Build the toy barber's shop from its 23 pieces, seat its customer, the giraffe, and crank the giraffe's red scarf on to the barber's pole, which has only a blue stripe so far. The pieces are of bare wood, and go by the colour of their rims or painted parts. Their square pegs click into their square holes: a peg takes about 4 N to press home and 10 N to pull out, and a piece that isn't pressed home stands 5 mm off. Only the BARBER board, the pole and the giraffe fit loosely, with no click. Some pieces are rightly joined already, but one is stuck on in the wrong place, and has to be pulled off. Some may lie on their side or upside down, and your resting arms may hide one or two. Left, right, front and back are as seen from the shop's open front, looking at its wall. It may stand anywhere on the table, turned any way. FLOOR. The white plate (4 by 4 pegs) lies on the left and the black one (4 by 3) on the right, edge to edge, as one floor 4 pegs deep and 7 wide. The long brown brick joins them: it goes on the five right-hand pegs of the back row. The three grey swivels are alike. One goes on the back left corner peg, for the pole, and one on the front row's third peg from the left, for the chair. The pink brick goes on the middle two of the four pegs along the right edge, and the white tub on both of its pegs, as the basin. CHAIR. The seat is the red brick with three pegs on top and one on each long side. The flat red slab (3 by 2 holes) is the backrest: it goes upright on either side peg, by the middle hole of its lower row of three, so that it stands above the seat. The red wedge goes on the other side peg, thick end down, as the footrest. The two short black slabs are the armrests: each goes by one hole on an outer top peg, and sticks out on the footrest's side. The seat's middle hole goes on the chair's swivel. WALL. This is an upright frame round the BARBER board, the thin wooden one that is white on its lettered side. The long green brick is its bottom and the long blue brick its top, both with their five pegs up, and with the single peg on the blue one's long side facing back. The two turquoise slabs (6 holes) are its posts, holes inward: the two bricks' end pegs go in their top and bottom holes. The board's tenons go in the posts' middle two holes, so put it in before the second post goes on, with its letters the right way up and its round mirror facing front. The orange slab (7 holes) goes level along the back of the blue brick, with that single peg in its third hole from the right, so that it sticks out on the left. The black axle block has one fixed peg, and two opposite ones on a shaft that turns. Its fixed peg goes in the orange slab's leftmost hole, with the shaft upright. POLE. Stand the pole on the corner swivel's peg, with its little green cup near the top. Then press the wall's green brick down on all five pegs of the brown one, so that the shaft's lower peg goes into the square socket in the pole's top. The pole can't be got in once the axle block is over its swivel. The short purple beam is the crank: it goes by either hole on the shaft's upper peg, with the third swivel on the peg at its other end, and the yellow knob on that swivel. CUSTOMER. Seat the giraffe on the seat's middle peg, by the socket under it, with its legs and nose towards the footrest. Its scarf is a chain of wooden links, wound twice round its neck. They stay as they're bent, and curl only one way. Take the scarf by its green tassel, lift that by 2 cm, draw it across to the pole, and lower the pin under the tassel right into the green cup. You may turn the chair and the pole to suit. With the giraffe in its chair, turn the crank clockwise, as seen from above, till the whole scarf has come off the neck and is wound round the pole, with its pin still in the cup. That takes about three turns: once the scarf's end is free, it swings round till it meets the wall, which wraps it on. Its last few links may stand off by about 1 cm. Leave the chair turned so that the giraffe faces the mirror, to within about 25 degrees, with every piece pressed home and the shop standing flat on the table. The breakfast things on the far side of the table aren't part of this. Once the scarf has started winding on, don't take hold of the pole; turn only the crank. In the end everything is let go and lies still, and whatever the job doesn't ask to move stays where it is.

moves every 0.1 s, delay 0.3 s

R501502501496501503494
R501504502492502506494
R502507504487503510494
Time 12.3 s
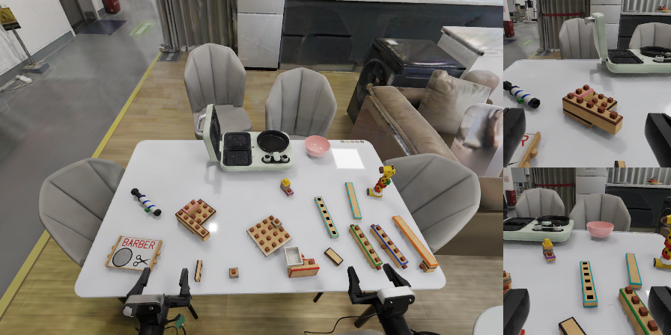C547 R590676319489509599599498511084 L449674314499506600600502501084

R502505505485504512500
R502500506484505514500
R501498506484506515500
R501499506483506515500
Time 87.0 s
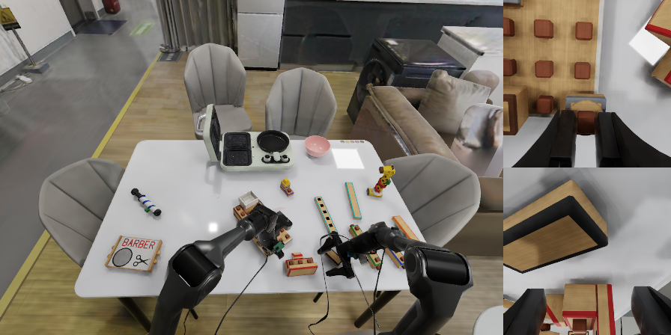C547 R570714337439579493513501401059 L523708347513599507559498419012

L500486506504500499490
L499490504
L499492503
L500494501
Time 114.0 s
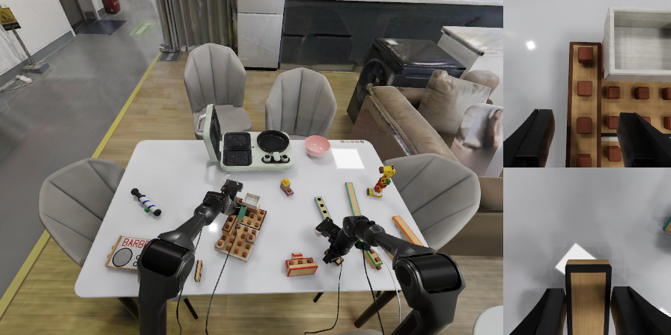C547 R582717345497600503578500563030 L491701383518586548593500464043

R470479504501521501490
R467482505501524501490
R467484505501525501490
R471487504500523501490
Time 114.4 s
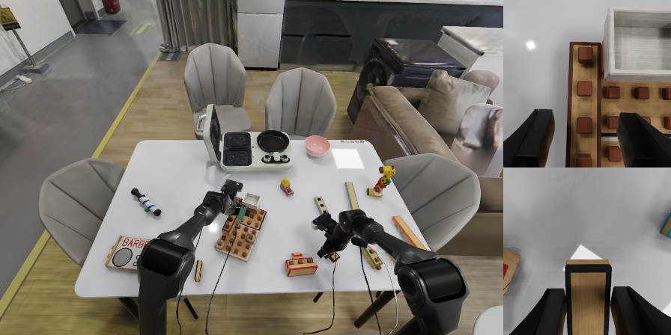C547 R575709345497600504586501551030 L491701383518586548593500464043

R477490503500519500490
R482491501500515500490
R486492500500513500490
R488493500501511500490
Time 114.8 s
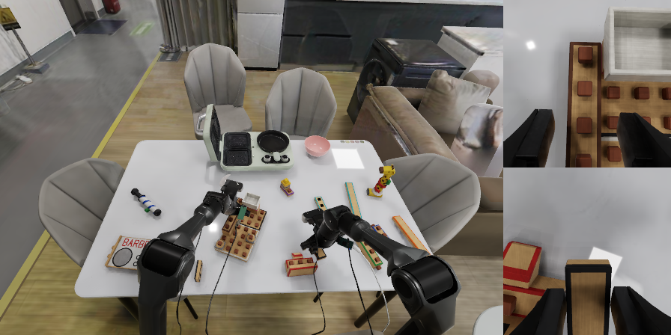C547 R565707345497600504595501531031 L491701383518586548593500464043

R490493501501509500490
R493493502501506500490
R495494500501505499490
R497495498501504499490
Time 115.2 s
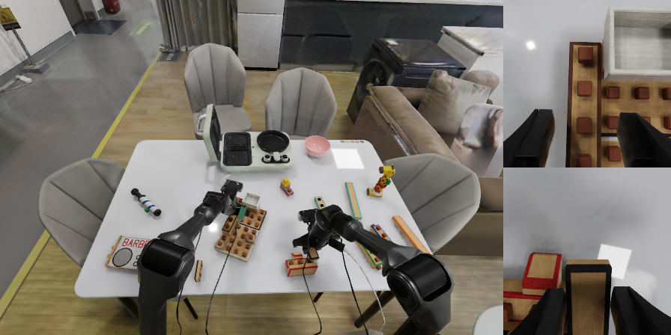C547 R559706344498600504598501518031 L491701383518586548593500464043

R497496496501504499490
R498496496501504500490
R500495498
R501494500
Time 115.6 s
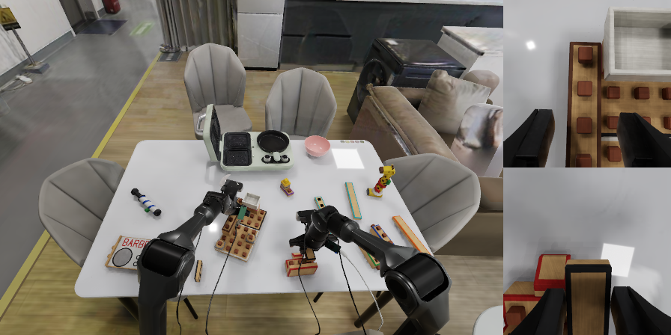C547 R557707344498600504599501512031 L491701383518586548593500464043

R501493501
R501493501
R501493502
R501493502
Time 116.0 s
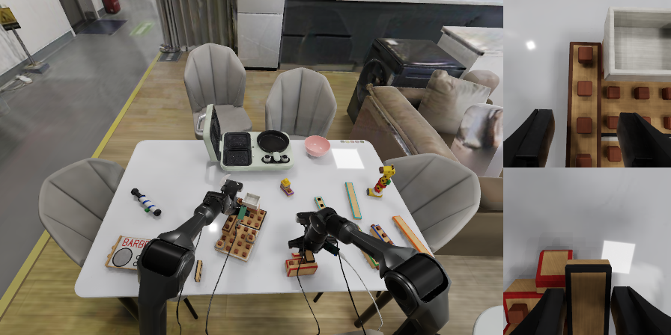C547 R557707342499600503599501510031 L491701383518586548593500464043

R501495501
R501496501
R500498501
hold
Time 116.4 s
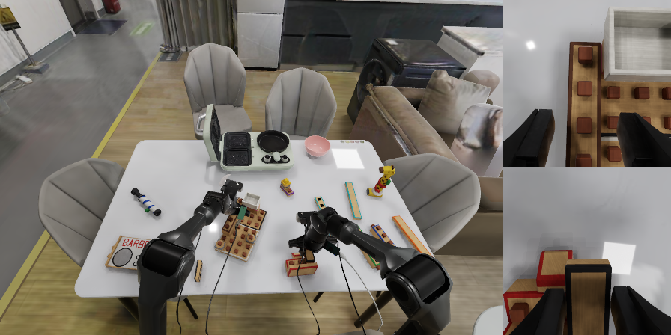C547 R557706343499600504600501510031 L491701383518586548593500464043

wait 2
R500502500500498500490
R501504499500497499490
R500505499
R501506499
R501505499
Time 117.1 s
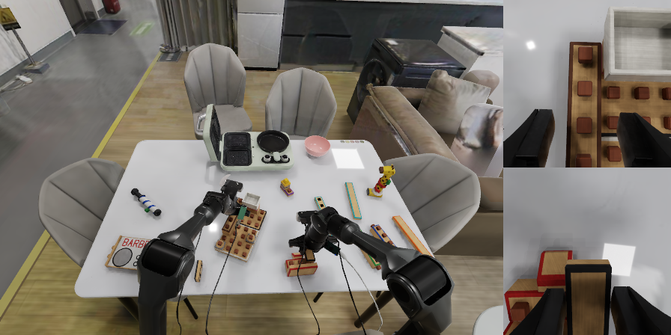C547 R557706343499600505600501510031 L491701383518586548593500464043

R501505499
R500505499
R500505499
R500505499
R501505499
R500504499
R500503499
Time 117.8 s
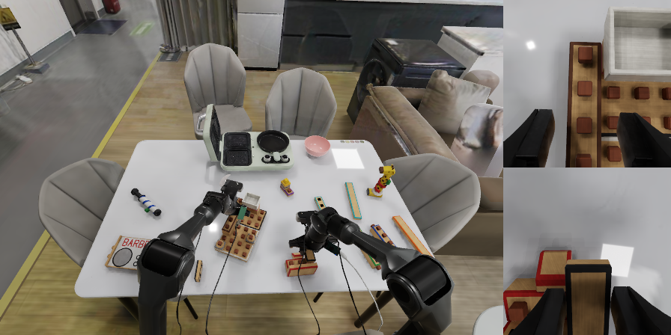C547 R557706343499600505599500511031 L491701383518586548593500464043

hold
hold
hold
hold
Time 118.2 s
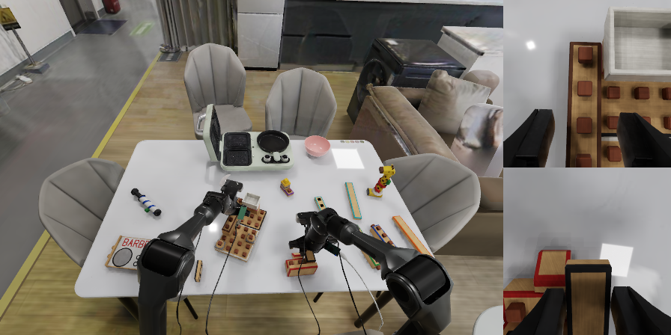C547 R557707342499600505599500512031 L491701383518586548593500464043

hold
R500501499501500501490
R500501497
R500500495
R500499495
R500499496
R500499497
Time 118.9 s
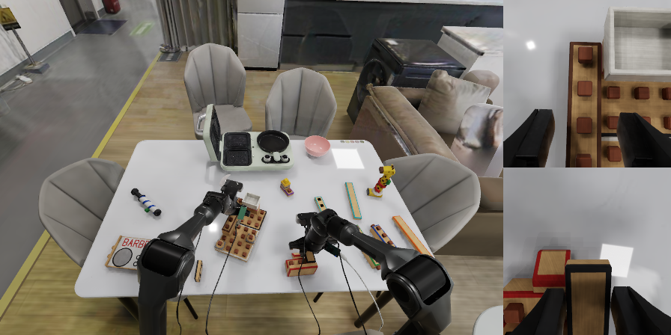C547 R557707342499600505599500512031 L491701383518586548593500464043

R500499498
R500499498
R500499498
hold
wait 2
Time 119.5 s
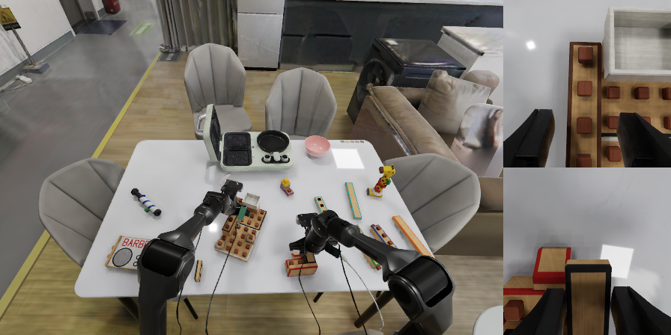C547 R557707341499600506599500513031 L491701383518586548593500464043

hold
R500499501
R500501501
R500502500
R499503500
R500504500
R500504499
R500506499
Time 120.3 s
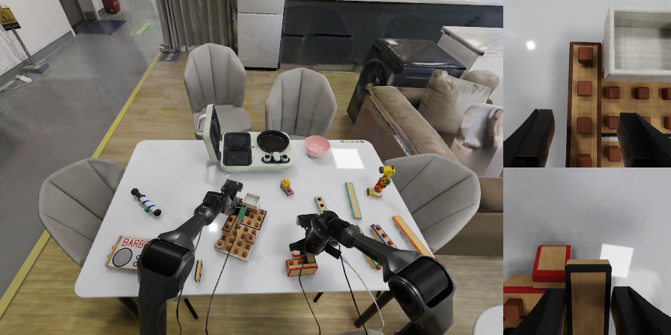C547 R557708341499600505599500512031 L491701383518586548593500464043

R500507499
R500506499
R500505499
R500505499
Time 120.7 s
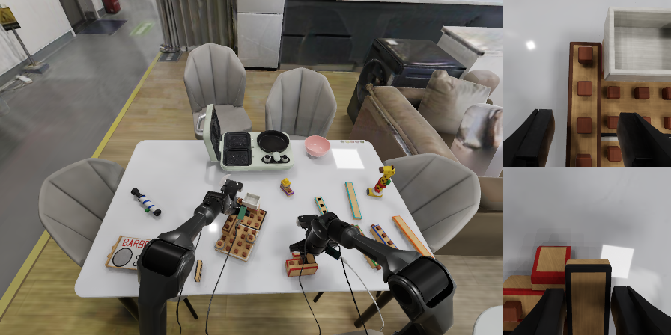C547 R558709341499600506599501512031 L491701383518586548593500464043

R500504499
R501504499
R501504499
R500504499
R500503499
R500503499
R501506499
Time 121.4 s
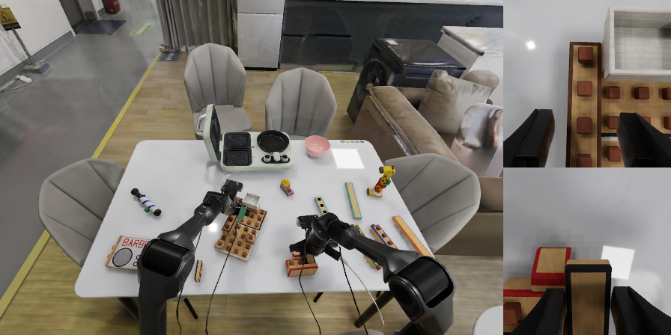C547 R558709341498600506599501512031 L491701383518586548593500464043

R501509499499500498490
R502510497498500498490
R503512495496500497490
R504510495496499498490
R504511494496499497490
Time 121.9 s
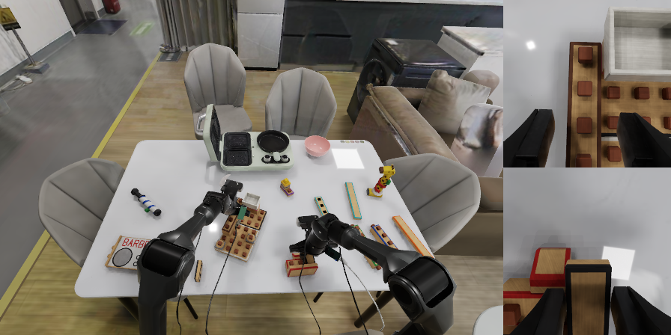C547 R558710341499600507599501512031 L491701383518586548593500464043

R504511494496499497490
R503510494496499498490
R502505498498499498490
R500500502500499499490
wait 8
R501500501500500500514
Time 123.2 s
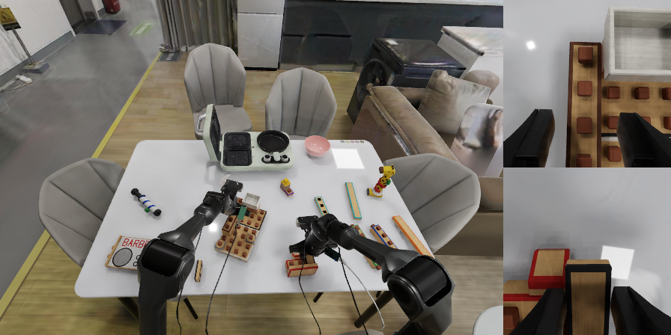C547 R557710341499600506599500512031 L491701383518586548593500464043

R500499501500500500514
R500498501500500500509
R500496501
R500488501 L497501494499503502512
R500479500 L494502488497507505512
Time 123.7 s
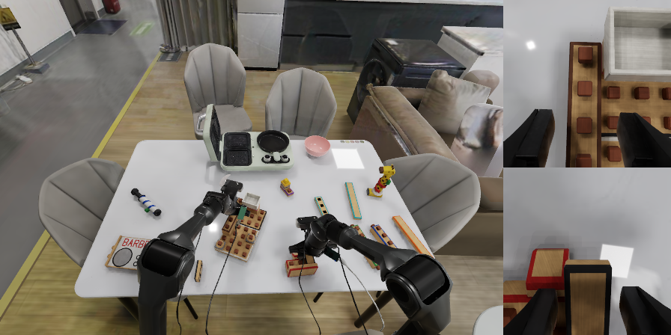C547 R558711341499600505599500512043 L491701383518586548593500464043

R501469499504499501500 L489504479495512508517
R502460498506499502500 L486506472493516510512
R506456497512498503500 L484507467492517511517
R509457496516496503500 L484508465491518511512
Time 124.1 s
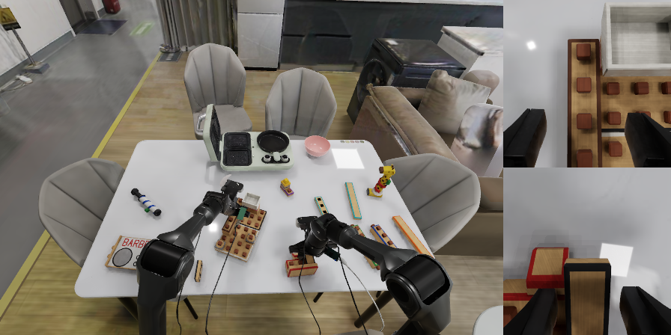C547 R558709340500600505599500512043 L491700381518587546590504457061

R512460494520495503500 L485508464491518510511
R513463494523495504500 L484509463490518511507
R514464496525494505500 L483510463490518511500
R513464497526494505500 L483511462489519511500
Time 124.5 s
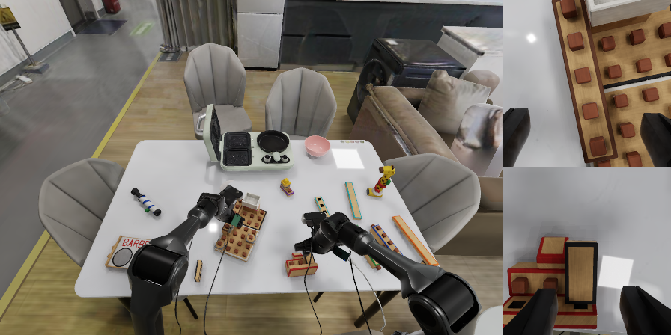C547 R560698338497599516599501514043 L486701373516591537581510442079

R512463498527494505500 L482512462489519512500
R512462499527494505500 L481512461489519513500
R512462500527494506500 L481512460489519513500
R512461500527494506500 L480513459488519513500
